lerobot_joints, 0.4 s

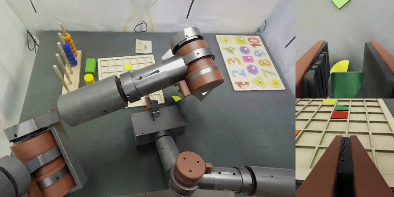R joints -54 110 19 -59 -40 73 85, 470 91 28, 92 16 -37, 17 -99 0, 0. L joints -131 -100 148 -80 -22 84 -24, 496 -34 85, 25 -33 -91, -79 -62 1, 24. Camera 205 163 564, 46 -12 -88, -8 -99 9
{"right_j1.pos": -54.4, "right_j2.pos": 109.9, "right_j3.pos": 19.2, "right_j4.pos": -59.2, "right_j5.pos": -40.2, "right_j6.pos": 72.6, "right_j7.pos": 84.8, "right_grip.pos": 0, "left_j1.pos": -131.1, "left_j2.pos": -100.1, "left_j3.pos": 148.4, "left_j4.pos": -79.8, "left_j5.pos": -21.9, "left_j6.pos": 84.3, "left_j7.pos": -24.2, "left_grip.pos": 34}

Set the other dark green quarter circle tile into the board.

{"right_j1.pos": -54.4, "right_j2.pos": 109.7, "right_j3.pos": 19.5, "right_j4.pos": -59.6, "right_j5.pos": -39.4, "right_j6.pos": 72.8, "right_j7.pos": 84.0, "right_grip.pos": 0, "left_j1.pos": -128.0, "left_j2.pos": -97.5, "left_j3.pos": 146.2, "left_j4.pos": -79.9, "left_j5.pos": -12.3, "left_j6.pos": 88.6, "left_j7.pos": -44.9, "left_grip.pos": 28}
